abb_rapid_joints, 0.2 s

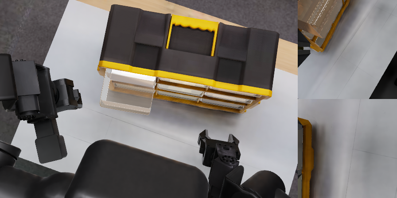R joints -5 -53 60 -123 106 -20 58, 250 -149 108, 50 8 -86, -16 99 -1, 59. L joints 9 108 -24 -162 -22 17 -46, 193 197 322, 13 -22 -97, -51 82 -26, 5. Camera 110 -4 1248, 15 5 -99, 33 -94 0
T_ROB_R: MoveAbsJ [-5.1,-52.8,60.4,-122.6,105.6,-20.3,57.5], vmax, fine, tool0;
T_ROB_R: g_MoveTo 59.0;
T_ROB_L: MoveAbsJ [8.6,108.4,-24.3,-161.8,-21.7,17.1,-45.9], vmax, fine, tool0;
T_ROB_L: g_MoveTo 4.6;

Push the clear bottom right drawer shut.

T_ROB_R: MoveAbsJ [-5.1,-52.8,60.4,-122.6,105.6,-20.3,57.6], vmax, fine, tool0;
T_ROB_R: g_MoveTo 59.6;
T_ROB_L: MoveAbsJ [34.6,103.7,8.3,-160.2,-25.0,15.5,-56.8], vmax, fine, tool0;
T_ROB_L: g_MoveTo 3.6;
